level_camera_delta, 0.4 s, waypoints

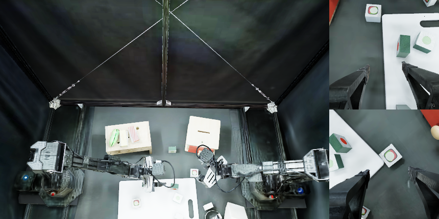R 185 1149 262, -48 86 17, 62 20 76, 60. L 10 1169 248, 73 69 2, 5 -2 -100, 51. Camera 1228, 1 89 45, 100 -1 0

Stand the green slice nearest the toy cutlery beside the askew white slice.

L525475480504509525486
